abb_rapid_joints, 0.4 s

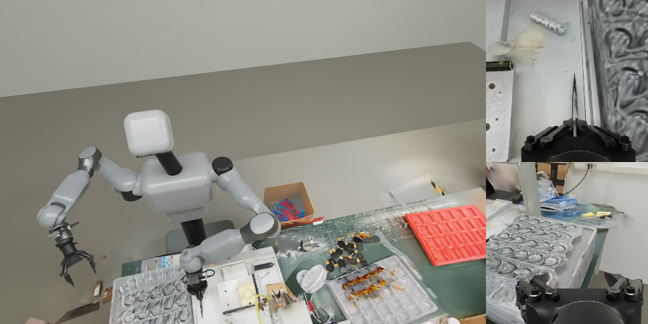R joints 41 -54 -65 124 56 -32 -50, 300 -449 360, 75 31 -58, 39 -92 1, 89. L joints 148 67 -95 -108 -152 -2 -69, 440 9 163, 37 0 -93, -2 -100 -1, 6. Camera 775 141 1547, -63 14 -77, 22 98 0
T_ROB_R: MoveAbsJ [40.9,-53.8,-64.9,123.8,55.7,-32.2,-50.4], vmax, fine, tool0;
T_ROB_R: g_MoveTo 89.4;
T_ROB_L: MoveAbsJ [148.1,67.2,-95.1,-107.9,-152.4,-2.0,-68.8], vmax, fine, tool0;
T_ROB_L: g_MoveTo 6.5;

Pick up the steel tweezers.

T_ROB_L: MoveAbsJ [148.5,67.3,-94.8,-107.7,-151.8,-2.2,-68.5], vmax, fine, tool0;
T_ROB_L: g_MoveTo 2.2;
